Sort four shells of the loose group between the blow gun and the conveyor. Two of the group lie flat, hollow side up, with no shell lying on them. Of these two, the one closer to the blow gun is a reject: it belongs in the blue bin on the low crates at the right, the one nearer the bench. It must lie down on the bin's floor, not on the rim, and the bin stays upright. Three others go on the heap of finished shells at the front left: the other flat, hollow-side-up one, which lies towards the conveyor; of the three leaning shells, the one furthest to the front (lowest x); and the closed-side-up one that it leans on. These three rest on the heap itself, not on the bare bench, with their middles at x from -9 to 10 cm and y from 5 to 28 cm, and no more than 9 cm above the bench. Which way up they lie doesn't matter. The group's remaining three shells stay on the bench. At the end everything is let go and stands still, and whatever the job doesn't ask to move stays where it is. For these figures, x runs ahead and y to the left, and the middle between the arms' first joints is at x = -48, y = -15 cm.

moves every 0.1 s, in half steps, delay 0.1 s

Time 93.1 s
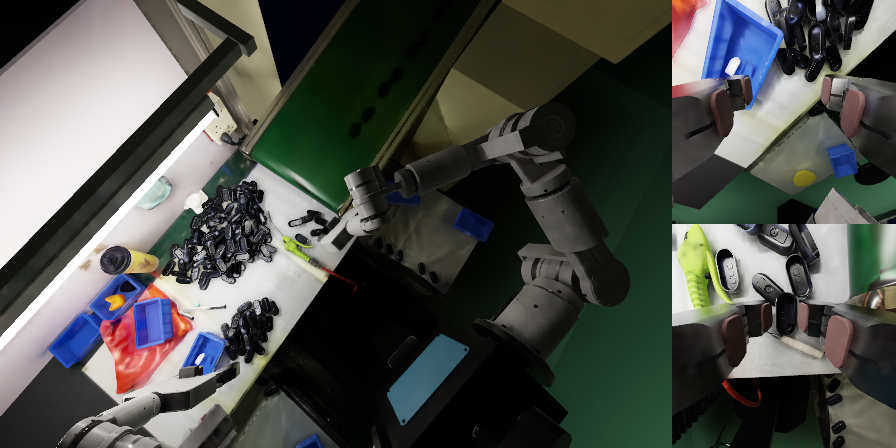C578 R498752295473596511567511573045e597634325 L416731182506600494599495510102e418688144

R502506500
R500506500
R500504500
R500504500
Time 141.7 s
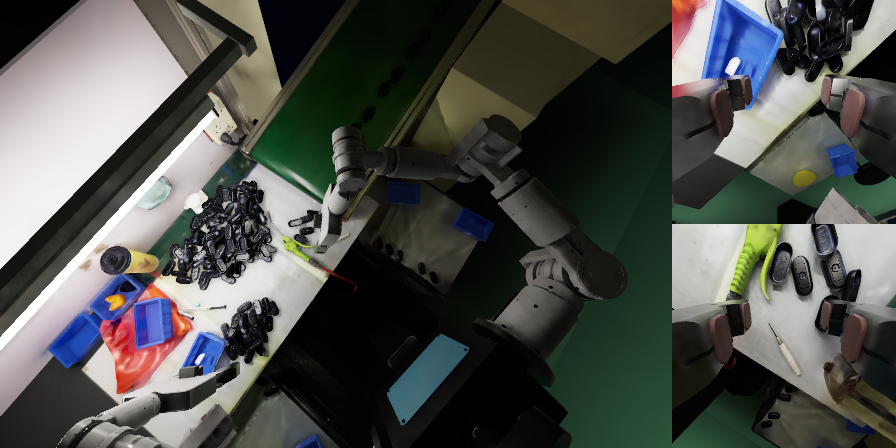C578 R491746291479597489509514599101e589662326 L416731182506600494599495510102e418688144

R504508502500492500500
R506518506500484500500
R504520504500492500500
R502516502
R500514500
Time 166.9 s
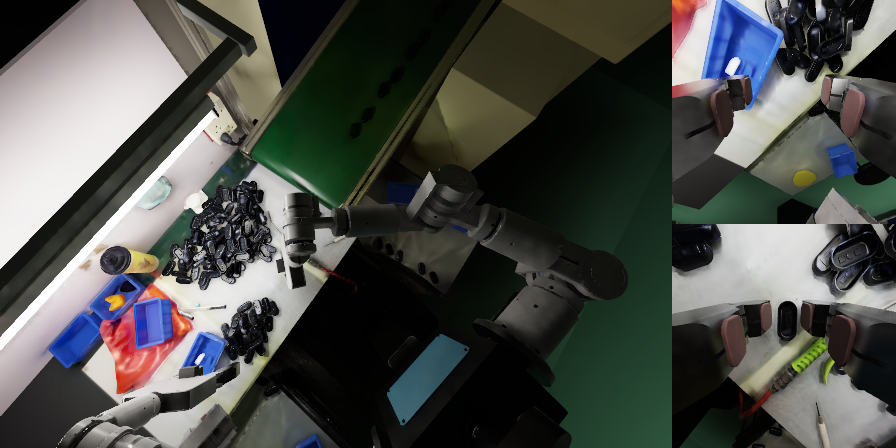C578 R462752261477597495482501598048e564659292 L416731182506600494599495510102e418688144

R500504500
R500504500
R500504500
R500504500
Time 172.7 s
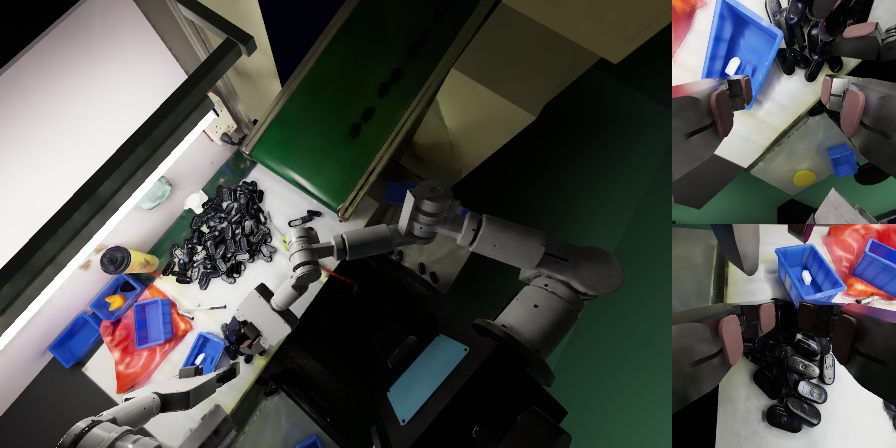C578 R429737201445568452430494572028e563676287 L416731182506600494599495510102e418688144

hold
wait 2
R498514500e500508498
R498540500e502522496
R502544500e504524498
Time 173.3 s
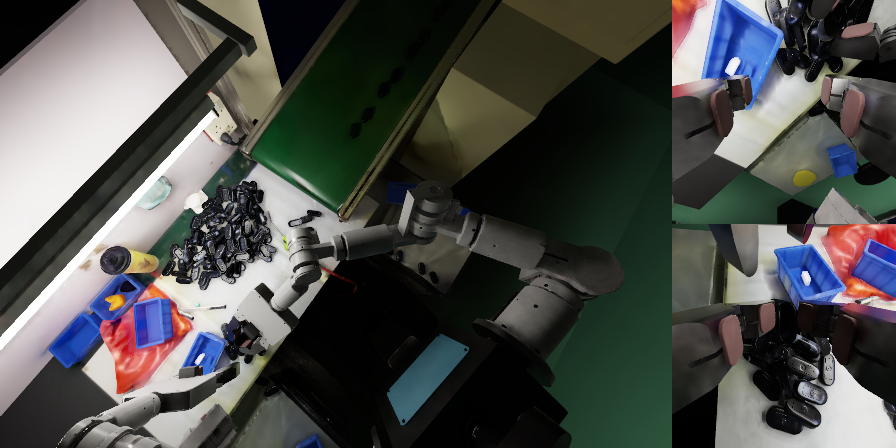C578 R429739201445568452431494572028e563677287 L416731182506600494599495510102e418688144

R502524500e502514498
R500506498
hold
hold
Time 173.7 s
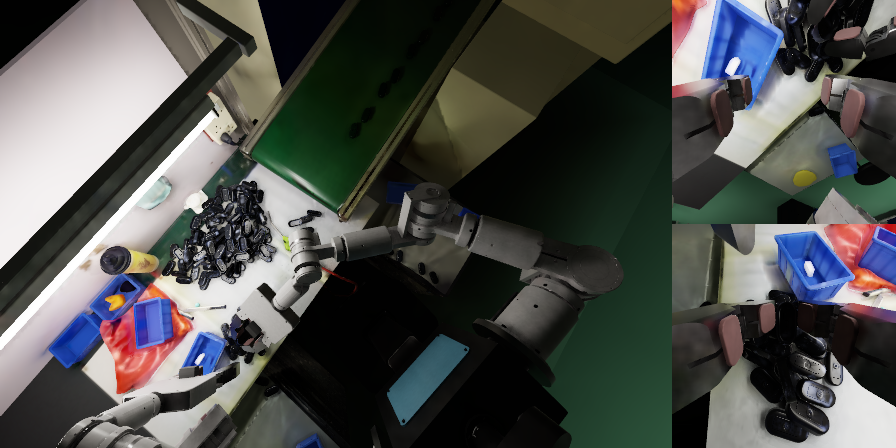C578 R429743201445568452431494572028e563679287 L416731182506600494599495510102e418688144

hold
R500500500500500500523
R500498500500500500523
R502488502500500500506
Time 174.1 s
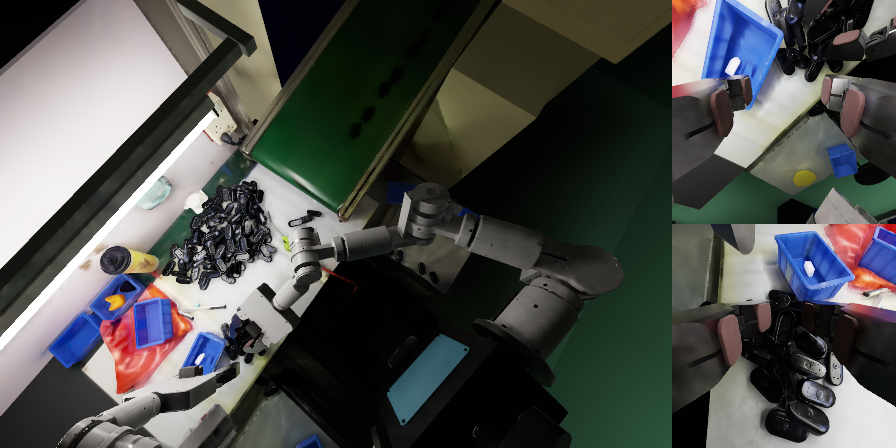C578 R429743201445568452431494572047e563679287 L416731182506600494599495510102e418688144

R504476504
R506472504
R506472504500500500505
R504472504
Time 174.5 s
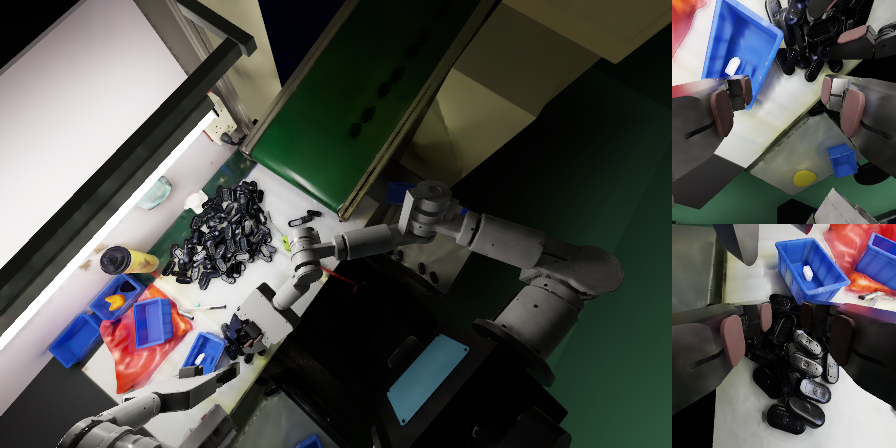C578 R430739201445568452430494572050e563677288 L416731182506600494599495510102e418688144

R504472506
R504474504
R502486502
R500496500
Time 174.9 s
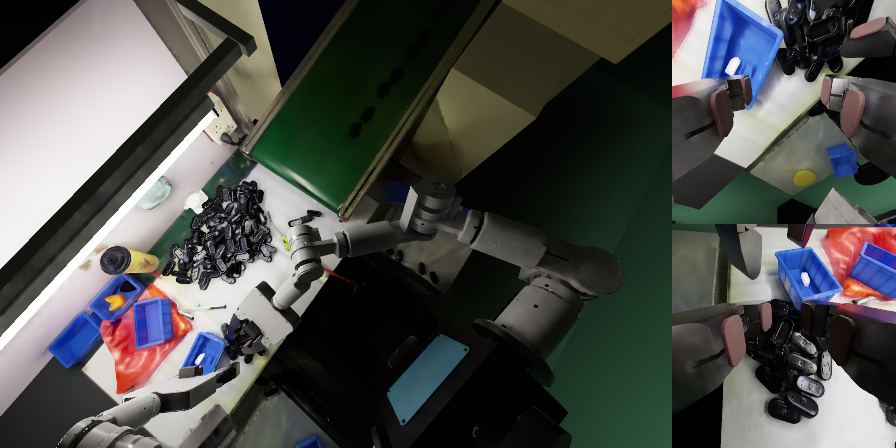C578 R431734202445568452430494572050e564675289 L416731182506600494599495510102e418688144

hold
hold
hold
hold
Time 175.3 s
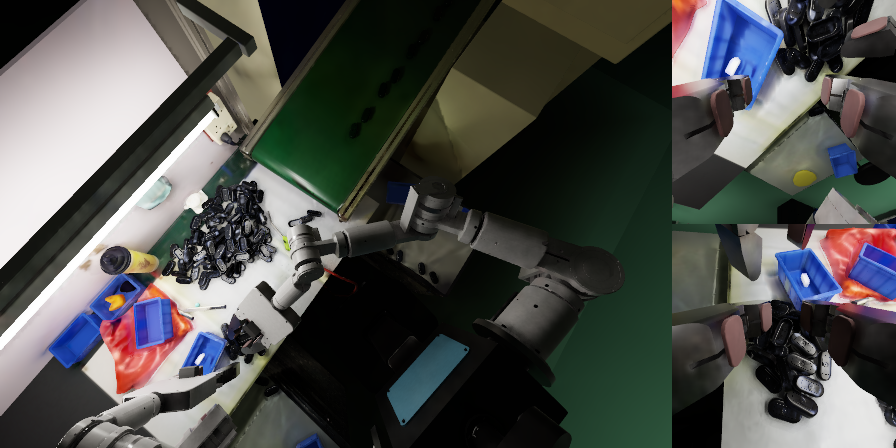C578 R431734202445568452430494572050e564675290 L416731182506600494599495510102e418688144

hold
hold
hold
hold
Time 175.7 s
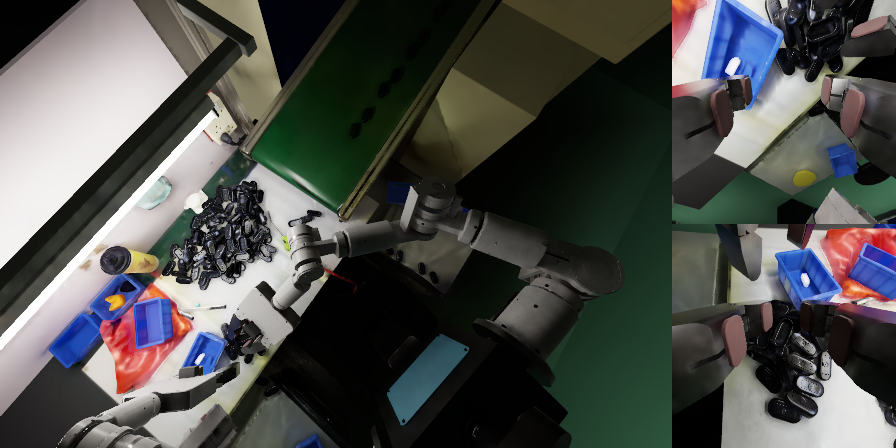C578 R431734202445568452430494572050e564675290 L416731182506600494599495510102e418688144

hold
R506490506500500500540
R511482513500500500540
R511480515500500500526
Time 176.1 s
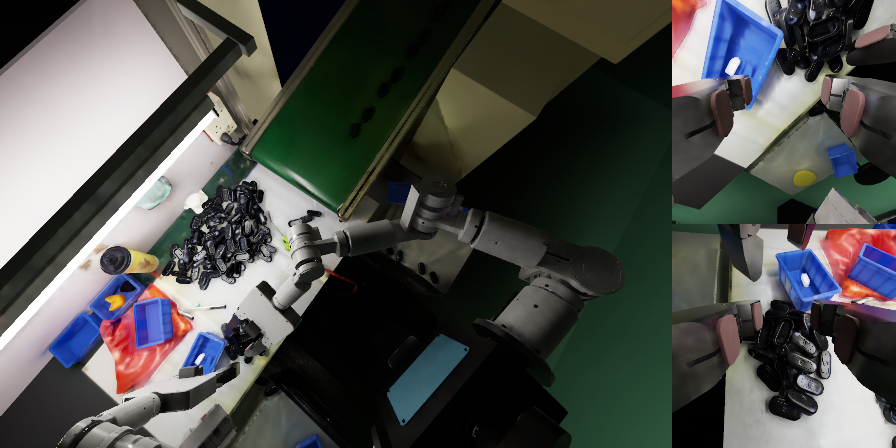C578 R432733203445568452430494572082e564674291 L416731182506600494599495510102e418688144

R511478515500500500513
R511478515500500500505
R511480515
R506490508
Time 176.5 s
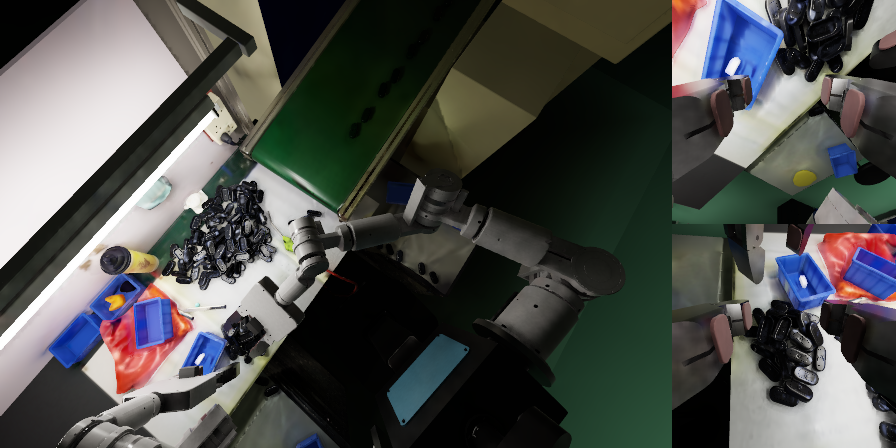C578 R434728205445568452430494572101e565673294 L416731182506600494599495510102e418688144

hold
hold
hold
R512510535502504494500e507494514
R550530619503518476500e526478551
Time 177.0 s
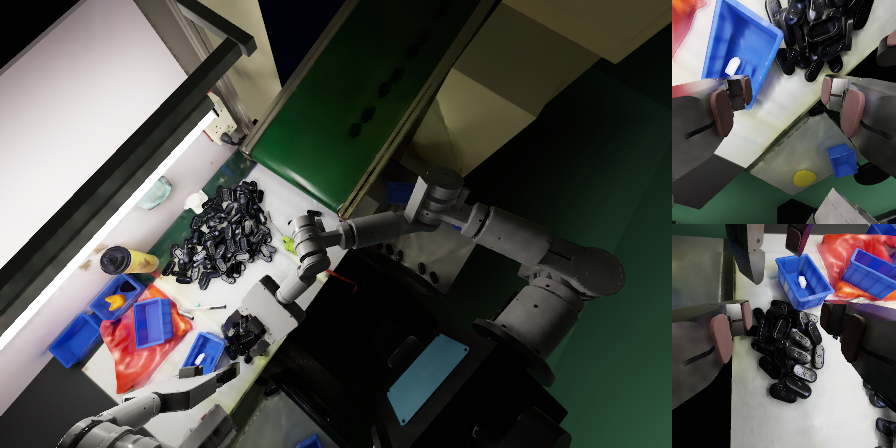C578 R436728208446569453431495572101e568670299 L416731182506600494599495510102e418688144

R596540707504532458500e550460586
R628534750504540452500e567448601
R631514729504540458500e570450591
R591500649503528474500e549466556
